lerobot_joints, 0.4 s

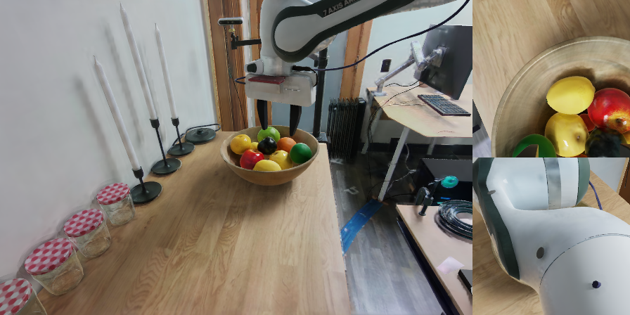R joints -18 5 -11 -106 0 113 -46, 519 -281 188, 1 -1 -100, 87 -48 1, 82. Camera 511 412 503, 18 -84 -51, -98 -15 -9
{"j1.pos": -17.6, "j2.pos": 4.7, "j3.pos": -10.7, "j4.pos": -105.8, "j5.pos": 0.3, "j6.pos": 113.1, "j7.pos": -45.8, "grip.pos": 100}

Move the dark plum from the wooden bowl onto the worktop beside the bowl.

{"j1.pos": -20.6, "j2.pos": 12.2, "j3.pos": -11.1, "j4.pos": -95.5, "j5.pos": 2.4, "j6.pos": 109.4, "j7.pos": -58.5, "grip.pos": 100}
